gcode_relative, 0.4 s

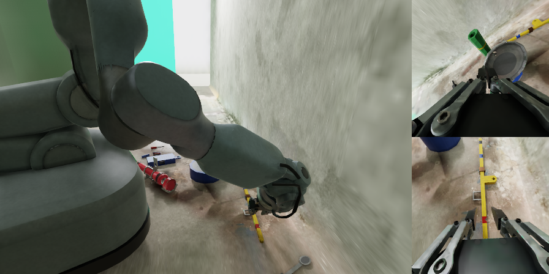R 358 -332 48, 28 49 -82, 87 -50 0, 34. L 352 77 212, 78 -20 -59, -56 -66 -51, 3. Camera -104 -749 558, 49 79 -36, 85 -52 0

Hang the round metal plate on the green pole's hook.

T1 G91 G1 X0.0 Y0.0 Z0.0 A0.0 B0.0 C0.0 S33.9
T2 G91 G1 X1.2 Y-1.2 Z-3.3 A2.7 B-3.8 C2.4 S0.0
